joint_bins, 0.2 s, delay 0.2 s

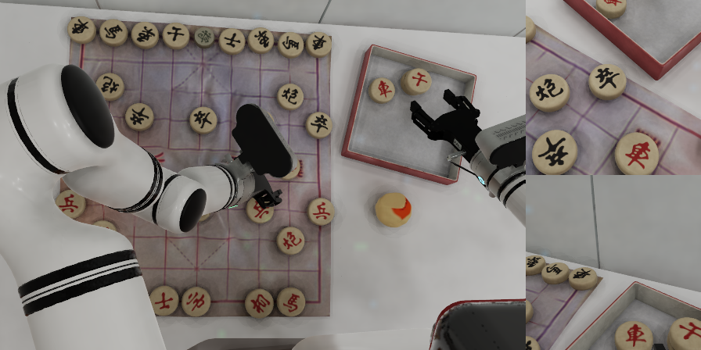R joints 23 84 -159 -93 -40 36 106, 415 -175 67, 77 28 -57, 34 -94 0, 57. L joints -76 -77 26 -100 43 20 36, 291 109 43, 21 -37 -90, -87 -50 0, 57. Camera 153 209 870, 17 -11 -98, -1 -99 11

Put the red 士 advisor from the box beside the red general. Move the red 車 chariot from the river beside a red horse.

123 135 136 132 131 128 120 238 128 128 128 128 128 128 128 237
